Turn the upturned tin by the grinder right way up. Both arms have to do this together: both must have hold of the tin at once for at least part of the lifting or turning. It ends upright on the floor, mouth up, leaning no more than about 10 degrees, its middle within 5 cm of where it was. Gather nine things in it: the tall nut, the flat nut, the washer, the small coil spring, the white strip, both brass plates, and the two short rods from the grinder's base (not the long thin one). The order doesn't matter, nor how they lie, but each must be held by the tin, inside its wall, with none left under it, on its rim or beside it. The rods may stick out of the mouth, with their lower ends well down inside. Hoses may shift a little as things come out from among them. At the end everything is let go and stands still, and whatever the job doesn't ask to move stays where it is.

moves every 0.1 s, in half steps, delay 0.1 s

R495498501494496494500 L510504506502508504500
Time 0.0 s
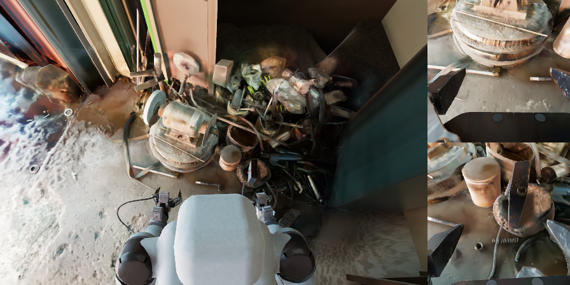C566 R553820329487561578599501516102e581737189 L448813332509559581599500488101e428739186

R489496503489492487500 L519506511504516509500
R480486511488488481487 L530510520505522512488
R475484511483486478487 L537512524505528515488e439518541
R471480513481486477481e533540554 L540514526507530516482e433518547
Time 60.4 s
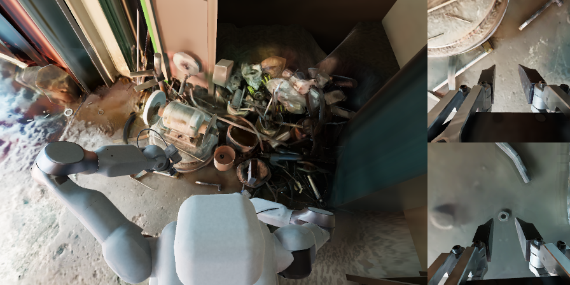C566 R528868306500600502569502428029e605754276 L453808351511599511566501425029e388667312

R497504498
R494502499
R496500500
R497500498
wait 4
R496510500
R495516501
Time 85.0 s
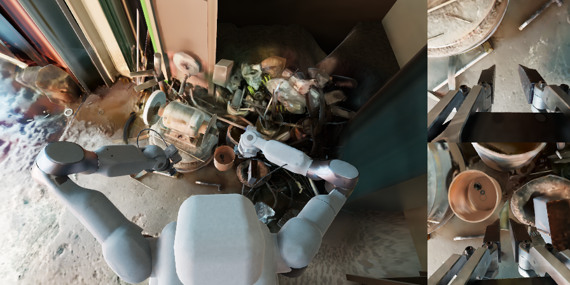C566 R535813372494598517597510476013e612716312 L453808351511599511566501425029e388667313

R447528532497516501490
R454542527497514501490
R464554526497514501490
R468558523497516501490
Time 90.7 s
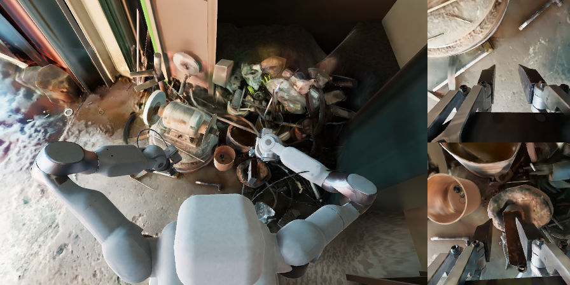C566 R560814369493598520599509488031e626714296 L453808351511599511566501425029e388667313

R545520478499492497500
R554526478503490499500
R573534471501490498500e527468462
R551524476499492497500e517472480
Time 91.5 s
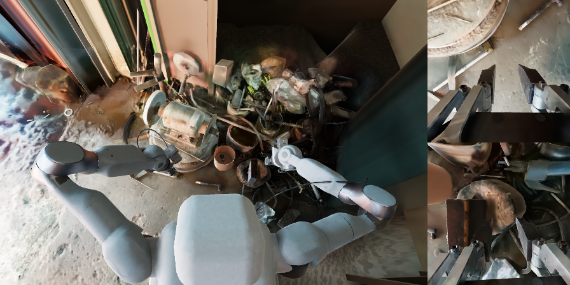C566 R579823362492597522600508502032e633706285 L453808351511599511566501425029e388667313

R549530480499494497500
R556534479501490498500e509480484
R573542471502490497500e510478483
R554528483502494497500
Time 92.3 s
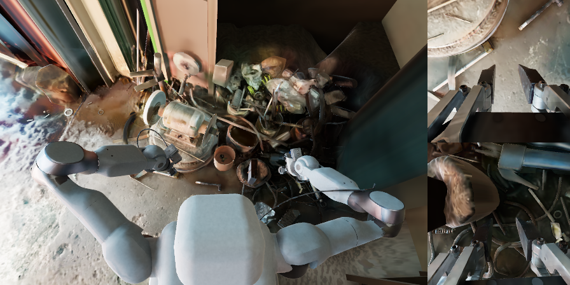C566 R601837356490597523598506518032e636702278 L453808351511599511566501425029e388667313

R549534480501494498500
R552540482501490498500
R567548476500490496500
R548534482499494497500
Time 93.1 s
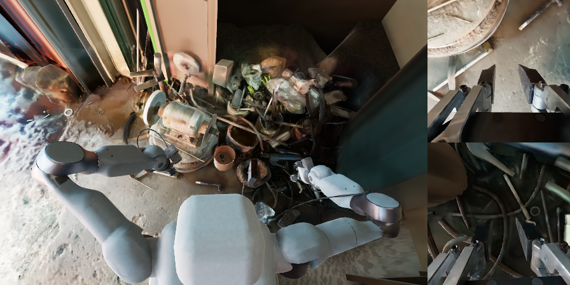C566 R620852350488596525595503531032e635705279 L453808351511599511566501425029e388667313

R541538485499494497500
R539544488501490498500
R544544484502492497500
R541536485502494497500
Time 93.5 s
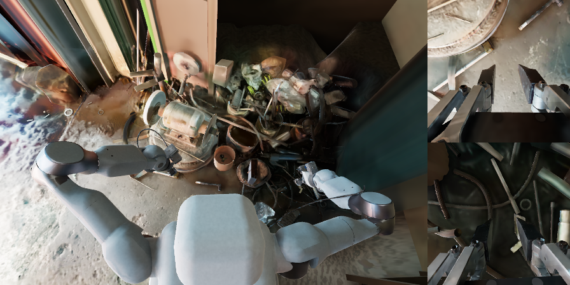C566 R625858349488596525593503536032e634709280 L453808351511599511566501425029e388667313

R526524487
R519520490498496499500
R515518495
R516520493501496498500
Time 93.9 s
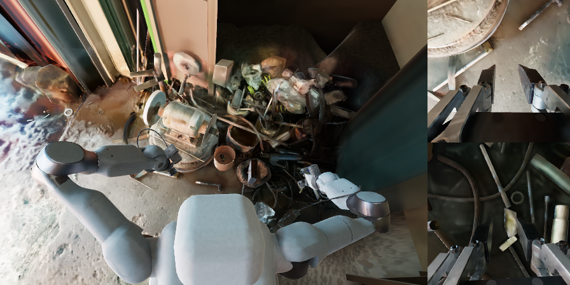C566 R630863348487596525592502539032e633712282 L453808351511599511566501425029e388667313

R514518492
R512516491
R510514494498496499500
R510514494
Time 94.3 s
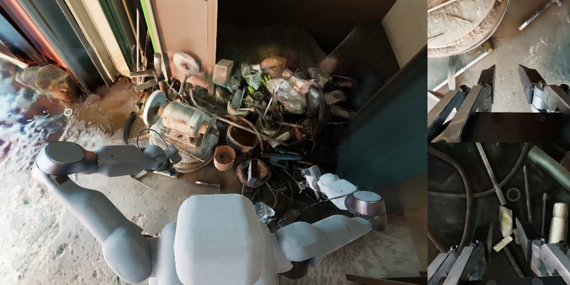C566 R632866347487596525591501540032e632714283 L453808351511599511566501425029e388667313

R510512494
R508508493
R504504493
R500502496
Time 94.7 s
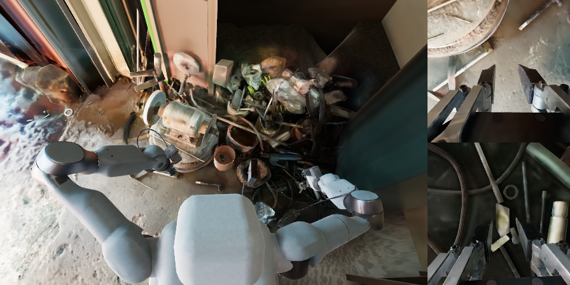C566 R634867347487596525591501541032e631716284 L453808351511599511566501425029e388667313

R500502496
R500502496
R500502496
R500502496
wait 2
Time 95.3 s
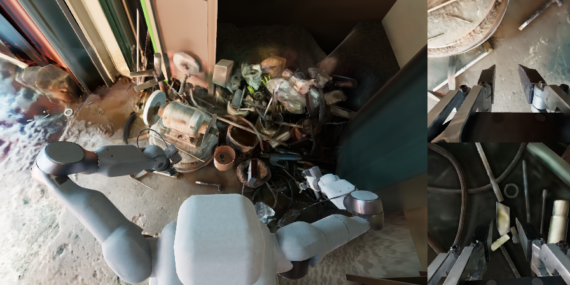C566 R634867347487596525591501541032e631716284 L453808351511599511566501425029e388667313

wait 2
R499510502501502498500
R498518503
R497520505502504501500
R501514505
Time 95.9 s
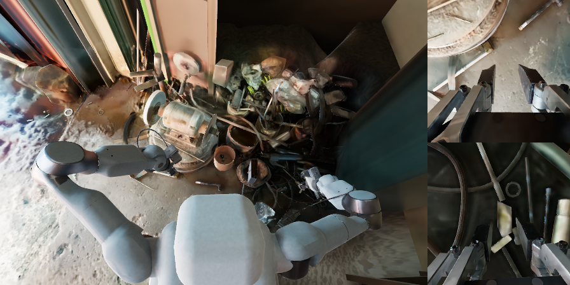C566 R633870347488596525592501540032e630718284 L453808351511599511566501425029e388667313

R503512502
R500512504
R499508506
R501508503
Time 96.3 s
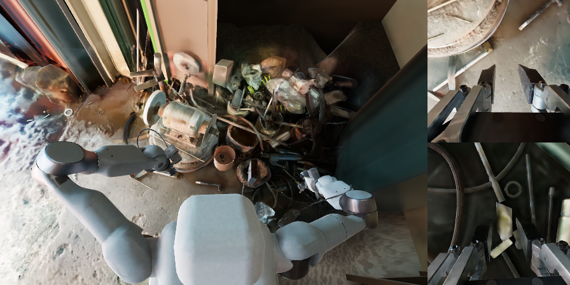C566 R633873347488596525592501540032e628720285 L453808351511599511566501425029e388667313

R501510503
R499508502500500500469
R501504503500500500469
R499502502500500500479
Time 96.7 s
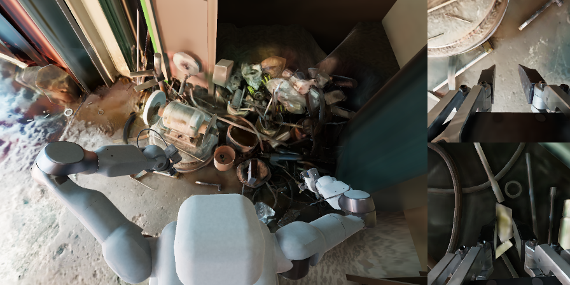C566 R633873347488596526592501540021e628721286 L453808351511599511566501425029e388667313

R502502501501500498482
R502502501501500498482
R502502501500500500482
hold
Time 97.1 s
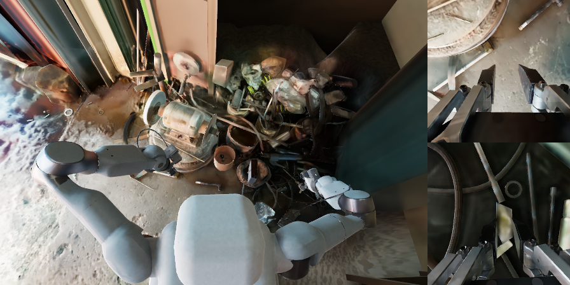C566 R633873347487596526592501540020e628721286 L453808351511599511566501425029e388667313

hold
hold
hold
R502492501
R502480501
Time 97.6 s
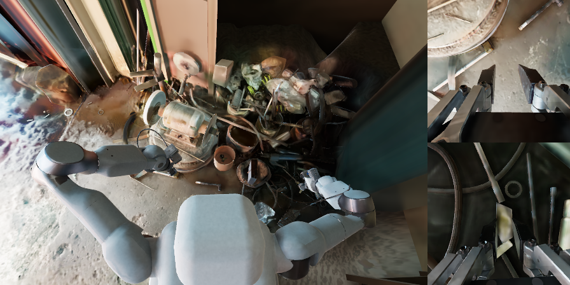C566 R633873347487596526592501540020e628720285 L453808351511599511566501425029e388667313

R493462505498504499490
R484450512500506500490
R457434519501510503490
R442424520499514502490
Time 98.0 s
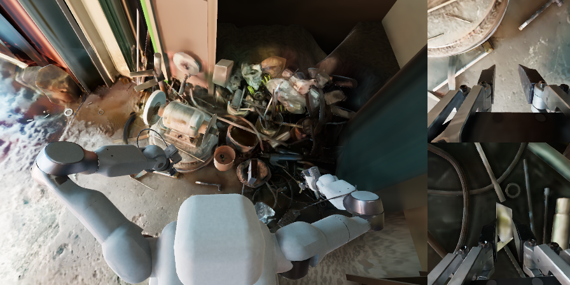C566 R632866346489596525593501537020e631714283 L453808351511599511566501425029e388667313

R419418527500514504490
R406418531499516506490
R402422533497516505490
R401424535497516505490
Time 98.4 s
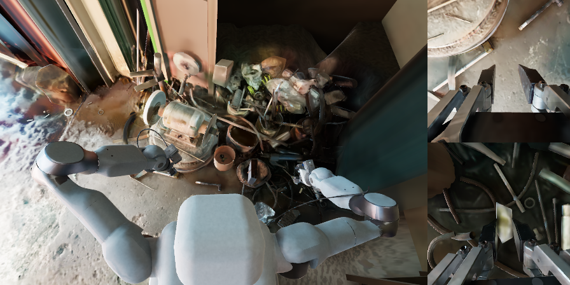C566 R616849350492597523597503523020e635705279 L453808351511599511566501425029e388667313

R401426535500516504490
R404426534500516504490
R401430535498516503490
R400432537498514503490
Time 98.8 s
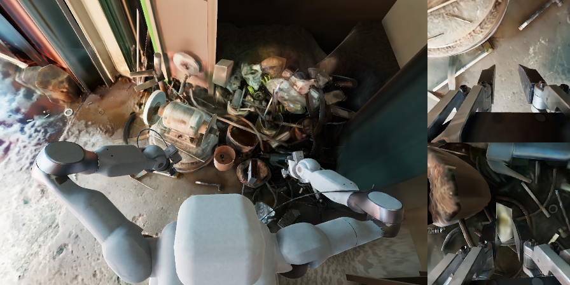C566 R600837355493597522599505511020e636704279 L453808351511599511566501425029e388667313

R408444534500512504490
R426454528501510503490
R435458525499510502490
R456470520
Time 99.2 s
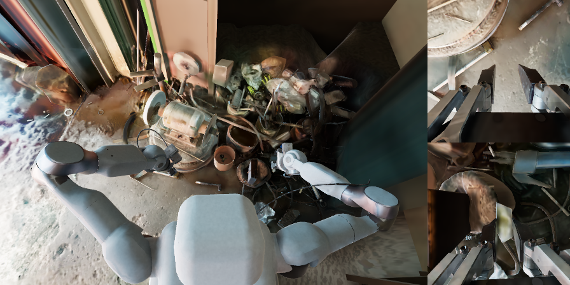C566 R582827360493598520600507499020e633705285 L453808351511599511566501425029e388667313

R456472523502506501490
R450470522499510502490
R427462529500510504490
R456474523502506501490
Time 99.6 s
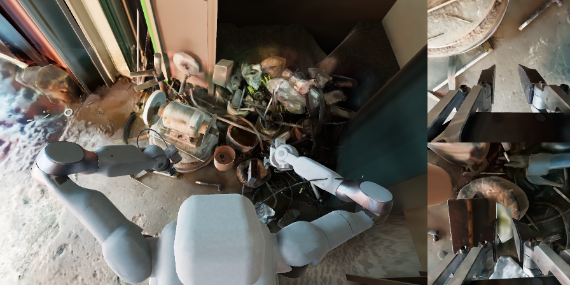C566 R573822363493598519600508494020e631707289 L453808351511599511566501425029e388667313

R456476520502506501490
R446474522499510502490e478502542
R427466529499510502490e470504552
R457478521
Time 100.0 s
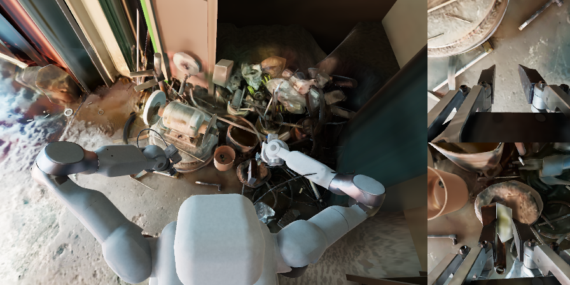C566 R563818366494598519599509487020e627709296 L453808351511599511566501425029e388667313

R457484521499506502490
R448482525499512502490
R428476532501512503490
R457484521502506501490
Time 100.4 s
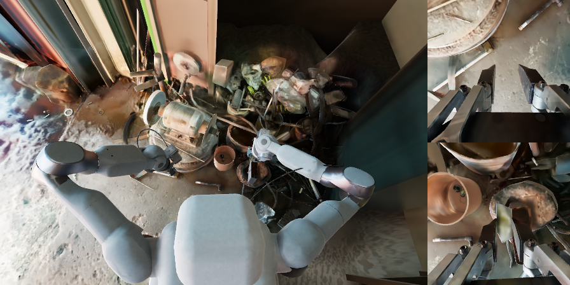C566 R552815370494598518598509481020e622711304 L453808351511599511566501425029e388667313

R459490522500506500490
R448494525497512501490
R424492532498512503490
R461494523500508500490
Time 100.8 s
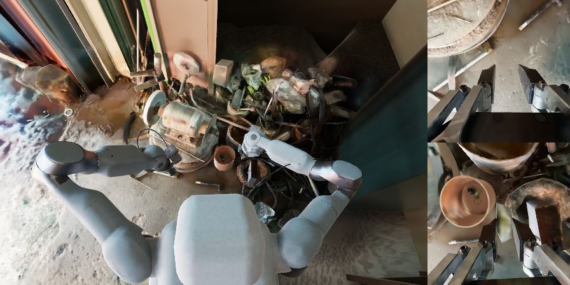C566 R540814373495598517596510474020e615714311 L453808351511599511566501425029e388667313

R464506523500508500490
R453518526499512502490
R435522525498510503490
R452538523497512501490
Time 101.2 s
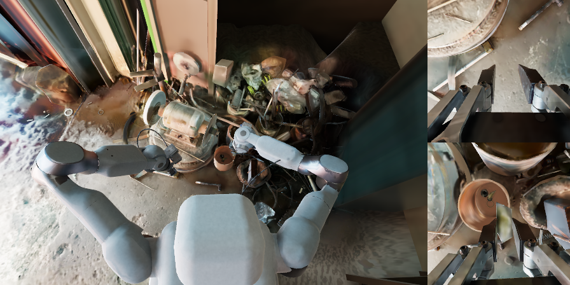C566 R530816378495598517594510468020e606718317 L453808351511599511566501425029e388667313

R459550522497514501490e447546515
R463556520497514501490e448546509
R473562514496512502490
R484566516499510502490
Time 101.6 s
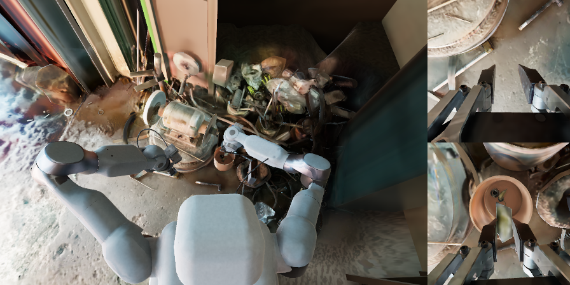C566 R521826381495599516591511460020e595726321 L453808351511599511566501425029e388667313

R492572514497512501490
R494544506497506501490
R500544504498504499490
R499558509
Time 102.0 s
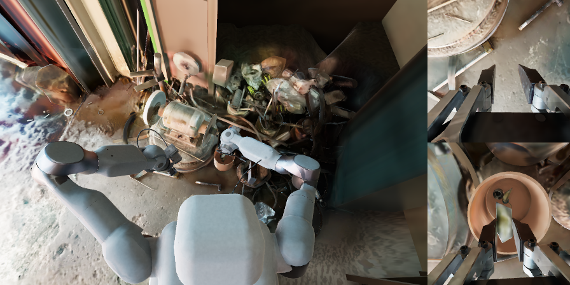C566 R518837383495599515589511455020e589731321 L453808351511599511566501425029e388667313

R498576503498504499490e463544488
R503550502e477532489
R502546501
R498548508
